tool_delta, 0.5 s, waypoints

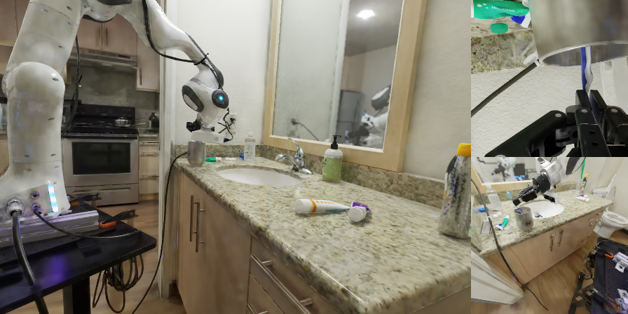R -180 64 1178, -36 42 83, -93 -12 -34, 8. Camera 214, 1 14 99, 100 -5 0

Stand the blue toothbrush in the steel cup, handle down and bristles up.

R502503499500500501492
